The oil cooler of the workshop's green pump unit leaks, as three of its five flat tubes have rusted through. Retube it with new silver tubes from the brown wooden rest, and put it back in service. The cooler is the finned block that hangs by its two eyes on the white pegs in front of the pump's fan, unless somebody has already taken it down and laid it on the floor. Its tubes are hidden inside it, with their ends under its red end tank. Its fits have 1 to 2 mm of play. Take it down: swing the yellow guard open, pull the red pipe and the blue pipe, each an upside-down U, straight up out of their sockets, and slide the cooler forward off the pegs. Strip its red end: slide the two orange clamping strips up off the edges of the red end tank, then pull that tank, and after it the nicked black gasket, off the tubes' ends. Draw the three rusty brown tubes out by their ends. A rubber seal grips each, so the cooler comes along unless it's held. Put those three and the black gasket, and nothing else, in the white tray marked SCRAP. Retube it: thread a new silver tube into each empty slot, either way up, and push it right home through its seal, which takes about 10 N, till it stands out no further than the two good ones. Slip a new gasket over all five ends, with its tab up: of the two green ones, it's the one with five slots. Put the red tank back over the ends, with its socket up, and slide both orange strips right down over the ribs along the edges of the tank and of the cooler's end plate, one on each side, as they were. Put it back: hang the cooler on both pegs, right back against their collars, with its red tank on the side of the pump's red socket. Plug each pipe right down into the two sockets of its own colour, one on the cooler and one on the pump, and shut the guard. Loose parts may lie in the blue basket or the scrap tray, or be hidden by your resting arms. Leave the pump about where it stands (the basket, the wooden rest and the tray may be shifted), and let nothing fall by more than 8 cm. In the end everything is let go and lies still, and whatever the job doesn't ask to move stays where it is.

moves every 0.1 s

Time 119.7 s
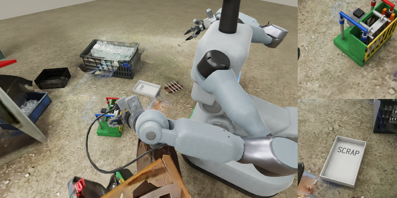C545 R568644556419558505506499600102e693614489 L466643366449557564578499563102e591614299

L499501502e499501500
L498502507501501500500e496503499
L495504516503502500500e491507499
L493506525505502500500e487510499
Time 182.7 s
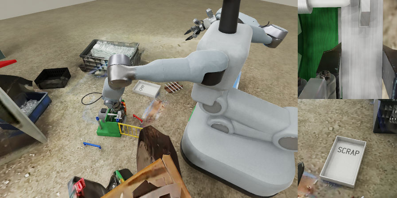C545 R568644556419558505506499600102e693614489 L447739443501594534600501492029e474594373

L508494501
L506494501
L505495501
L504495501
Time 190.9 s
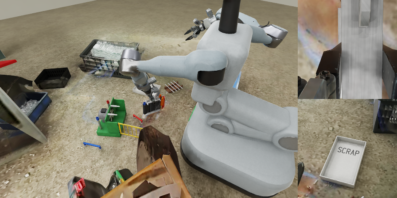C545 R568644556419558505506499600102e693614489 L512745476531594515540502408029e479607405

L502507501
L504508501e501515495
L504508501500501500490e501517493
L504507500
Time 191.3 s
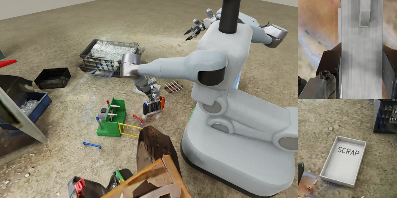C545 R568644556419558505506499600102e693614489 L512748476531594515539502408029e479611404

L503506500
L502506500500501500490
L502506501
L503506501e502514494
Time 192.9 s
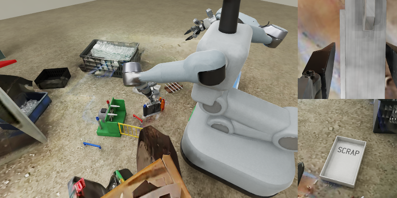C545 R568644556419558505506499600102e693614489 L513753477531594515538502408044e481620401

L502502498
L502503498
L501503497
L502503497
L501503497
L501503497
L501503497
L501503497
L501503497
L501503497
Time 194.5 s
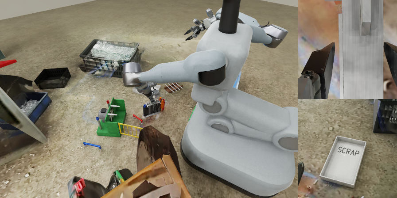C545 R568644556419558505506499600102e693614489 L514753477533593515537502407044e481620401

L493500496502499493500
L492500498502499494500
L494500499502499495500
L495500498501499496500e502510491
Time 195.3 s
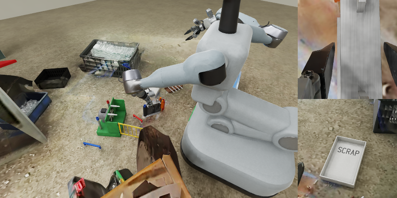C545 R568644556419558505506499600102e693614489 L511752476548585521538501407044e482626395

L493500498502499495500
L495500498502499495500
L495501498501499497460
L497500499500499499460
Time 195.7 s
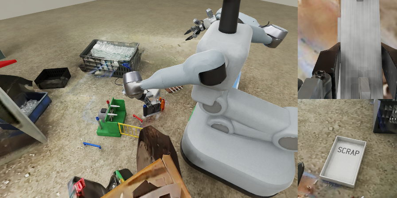C545 R568644556419558505506499600102e693614489 L509752475552582523538501408031e483628395

L499499500500500500468
L500499500500500500472
L500499500500500500472
L500499500500500500472
L500500500
L500501500
hold
Le502505498
Le502505498
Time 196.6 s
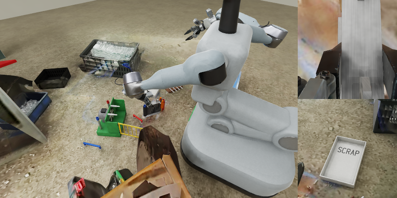C545 R568644556419558505506499600102e693614489 L509752475552582523538501408029e483629395

hold
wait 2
R499500500e500501500
R495501501499501502500e499503501
R488501502499502504500e498506503
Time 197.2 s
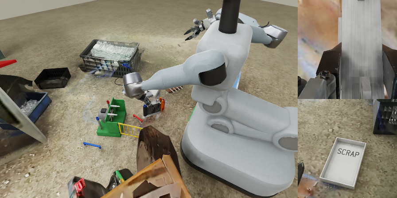C545 R568644557418557506507500600102e693614489 L509752475552582523538501408029e483629394

R482501501498502505500e496510505
R477501500497502507500e494513508
R472503501496503508500e493515509
R468504501495504509500e492517511
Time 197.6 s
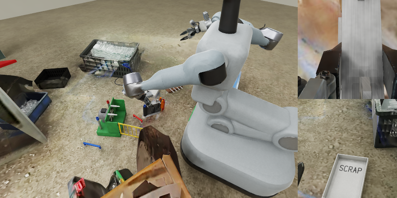C545 R558645559413548508512506599102e691620492 L509752475552582523538501408029e483629394

R465503500494505509500e490518512
R463504499493506509500e488520513
R460506497492506509500e486521515
R458508495490506508500e484521517
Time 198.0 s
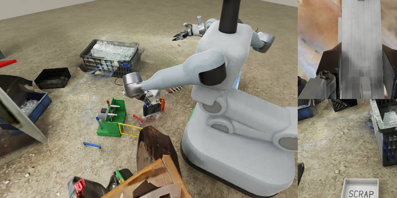C545 R543647559408538513521519596102e686627497 L509752475552582523538501408029e483629394

R457510493489506507500e482521519
R457513490489506506500e481520519
R457517486488506504500e480520520
R459521482487506501500e478519521
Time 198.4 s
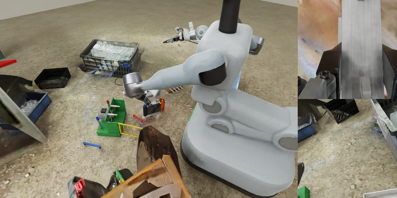C545 R526654556408535517530536588102e678635505 L509752475552582523538501408029e483629394

R461525478487505499500e477517522
R464529473487504497500e476515522
R468533469487504494500e475513523
R473536464488503491500e474511523
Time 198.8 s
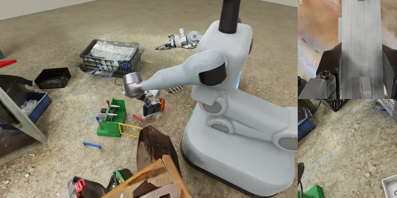C545 R513668546412545517540550577102e668641513 L509752475552582523538501408029e483629394

R480538461489502489500e474508523
R487540459490501487500e475506522
R495542458491500484500e475504522
R502541458493499483500e475502522
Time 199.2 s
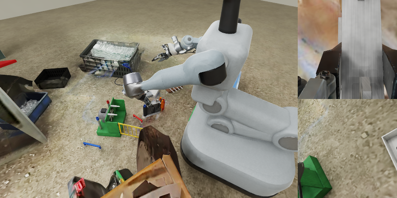C545 R510683533422562512551551569102e659644521 L509752475552582523538501408029e483629394

R510540460495498482500e476500521
R518539462497498481500e478498519
R525536466498498481500e479497518
R530532470499497481500e480496517
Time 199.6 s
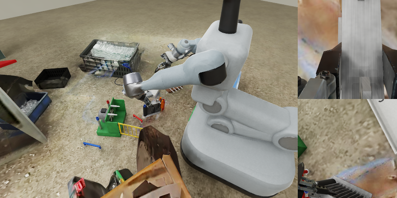C545 R518700518442582507563539567102e651643529 L509752475552582523538501408029e483629394

R534529476501497481500e481495516
R535524481502497481500e482494515
R536520485502496482500e484494513
R534515491503496485500e488494511
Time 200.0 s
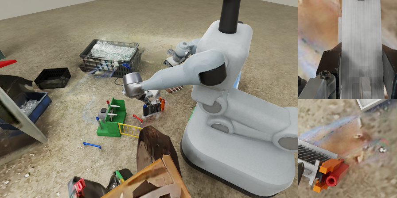C545 R535712509469595507569517571102e643641535 L509752475552582523538501408029e483629394

R532512494503497487500e490494509
R528509495503498488500e491495508
R523506498503498490500e492496507
R516503499502498494500e495496505
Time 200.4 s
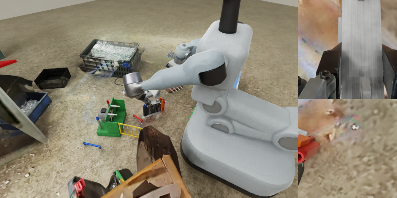C545 R546716508485598510568503573102e640639538 L509752475552582523539501408029e483629394

R510501500501499497500e499497503
R504500499e499499501
hold
hold
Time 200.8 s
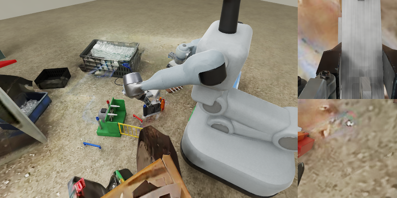C545 R548716508486598511568501574102e639638539 L509752475552582523539501408029e483629394

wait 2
Re494490509
Re489479518
Re486473521
Re485473520
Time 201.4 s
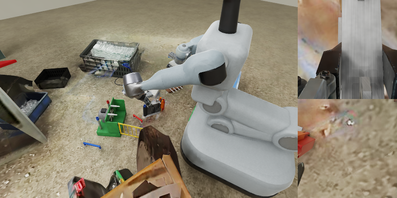C545 R548716508486599510568502573102e636632544 L509752475552582523539501408029e483629394

Re484472518
Re483472517
Re482471516
R500500502e481472514
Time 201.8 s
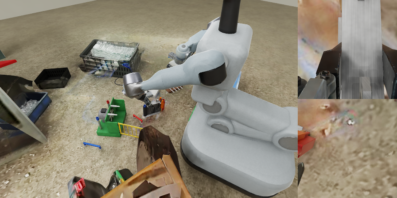C545 R548716507486599510568502573102e629620551 L509752475552582523539501408029e483629394

R500499502
R500499502
hold
hold
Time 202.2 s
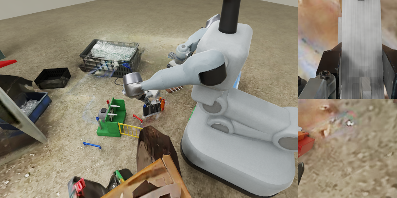C545 R548716508486598511568501574102e626616553 L509752475552582523539501408029e483629394

hold
R497503497499502499460
R493506493499504499460
R488508493499505499460
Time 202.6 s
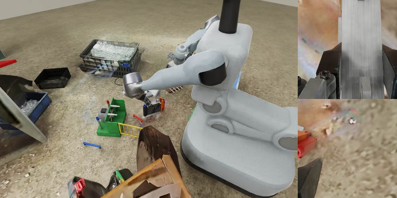C545 R547717506488599510570501572072e624618553 L509752475552582523539501408029e483629394

R489508493498505499460
R489508493498505499468
R490508493499505499481e481506500
R491508493499505499494e481503500
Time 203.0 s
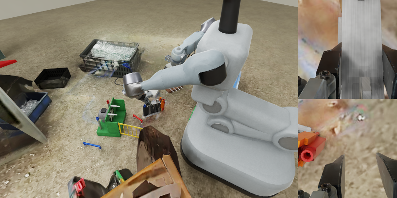C545 R543720503490599508575502566030e618622552 L509752475552582523539501408029e483629394

R490508494499504499500
R489508493498504499500
R490508493498505498500
R489508494499506499500
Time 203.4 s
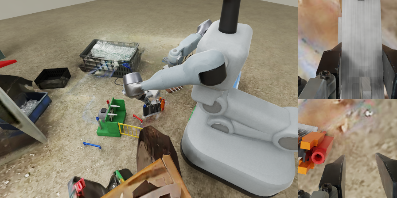C545 R539723499492600506580502560029e611625551 L509752475552582523539501408029e483629394

R489508493499505499500e480502499
R491508492498505498500e480500499
R490507495499504499500
R490508494499504499500
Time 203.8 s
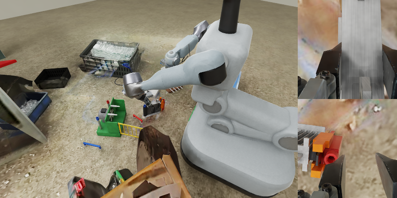C545 R535726496494600504584502555029e604626550 L509752475552582523539501408029e483629394

R490508492499505499500
R490509492498505499500e482502497
R491509492498505499500e483500498
R489507496499505499500
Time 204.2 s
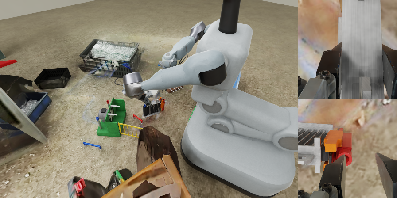C545 R532729493496600502587502549029e599628549 L509752475552582523539501408029e483629394

R490507494499504499500
R490506495499504499500
R494505494499503499500
R496506496
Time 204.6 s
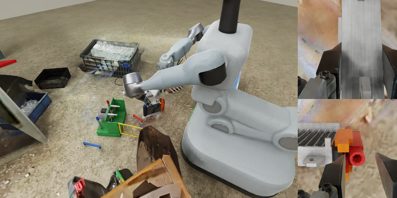C545 R528731491497600501589502545029e595630548 L509752475552582523539501408029e483629394

R497508497499502499500e493501498
R497508497e493500498
R496507499500502500500
R496506498
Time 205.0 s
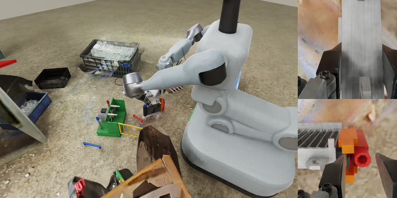C545 R527734489498600500591502542029e593631547 L509752475552582523539501408029e483629394

R498506498
R498506497500501499500
R498506497
R499506497499501500500
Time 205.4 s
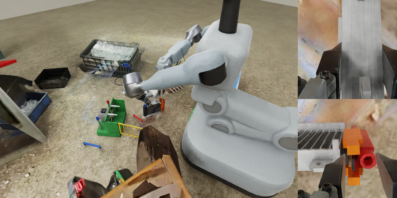C545 R526735488498600500591502541029e591632546 L509752475552582523539501408029e483629394

R500506498
R499506499500502499500
R498505499
R498505497
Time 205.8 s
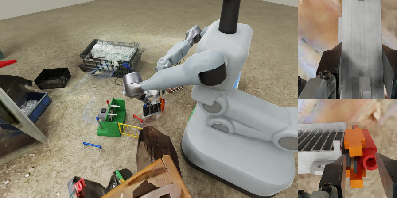C545 R525737488499600500592501540029e591633545 L509752475552582523539501408029e483629394

R499505498499501500500
R498506498
R498505498
R498503498
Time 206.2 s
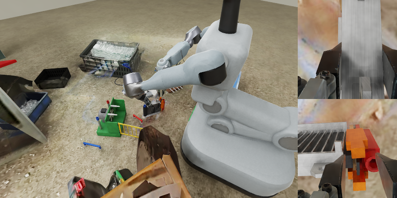C545 R525739488499600499592502539029e590634544 L509752475552582523539501408029e483629394

R499502498
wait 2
R500507499499501499500
R499512499
R500514499
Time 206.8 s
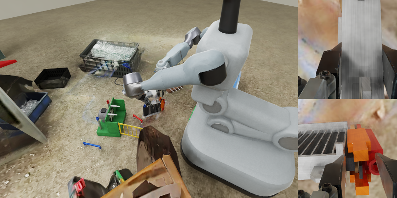C545 R524742487499600498593501538029e590635543 L509752475552582523539501408029e483629394

R500514499
R501515500
R501512501
R502506501501500500471e503507497
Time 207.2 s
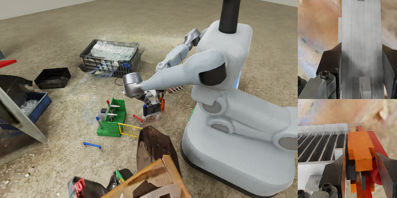C545 R524746487499600498593501538029e589637542 L509752475552582523539501408029e483629394

R501502500500500500472e503505498
R501500498499500500483
R501500498500500500488
R501500498500500500488
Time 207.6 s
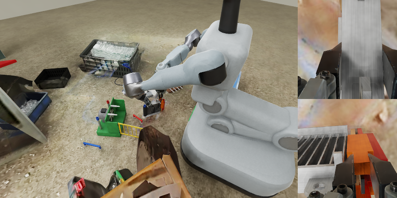C545 R524747488499600499593501537014e590638542 L509752475552582523539501408029e483629394

R501500498500500500488
R501494498
R501488498
R500484498
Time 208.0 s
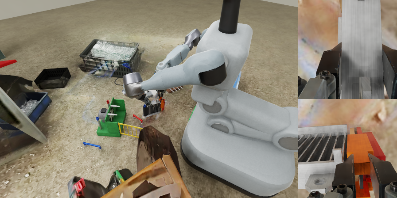C545 R525744487499600499593501537014e590637542 L509752475553582523539501408029e483629394

R500483498
R500488498
R500488498
R500486499
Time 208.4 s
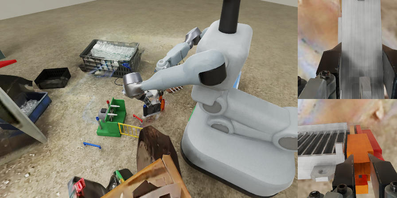C545 R525739487499600499593501537014e591635544 L509752475553582523538501408029e483629394

R500483498
R500483498
R500488498
R499488499
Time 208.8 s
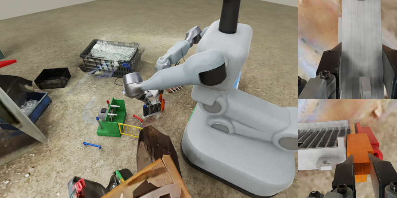C545 R525735487499600499593501537014e591634545 L509752475553582523538501408029e483629394

R500486499
R500483499
R500483499
R499483500
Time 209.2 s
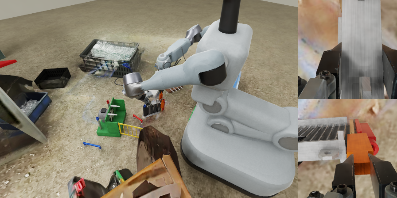C545 R525729487499600499593501538014e591632546 L509752475553582523538501408029e483629394

R498485500
R499491501
R499497501
hold
